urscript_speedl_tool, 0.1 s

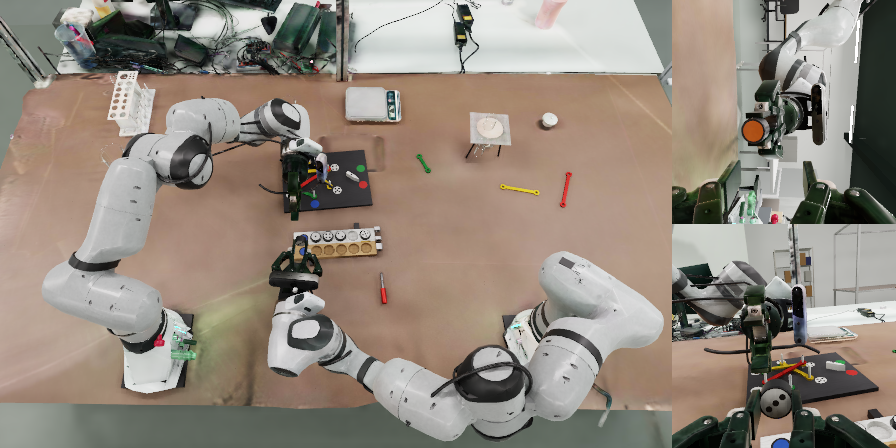R -102 1142 515, 6 14 99, 100 5 -7, 29. L -121 1115 601, 1 1 -100, 2 -100 -1, 55. Camera 1286, 0 89 45, 100 0 0

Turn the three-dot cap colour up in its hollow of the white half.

speedl(in_tool([0.001, 0.002, 0.045, 0.05, 0.04, -0.03]), a=5) # right
rq_move(254) # right
speedl(in_tool([-0.004, 0.000, 0.000, 0.00, 0.00, 0.00]), a=5) # left
rq_move(93) # left
